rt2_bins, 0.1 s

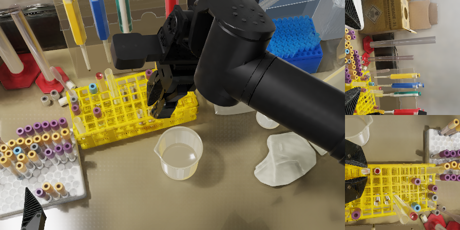R 531 -18 81, -3 34 -94, 100 9 0, 18. L 385 234 219, 97 -12 -23, -14 -99 -4, 95. Camera 165 6 833, 41 -7 -91, -16 -99 0

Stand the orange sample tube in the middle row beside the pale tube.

0 128 128 128 128 128 128 242 128 128 128 128 128 128 0
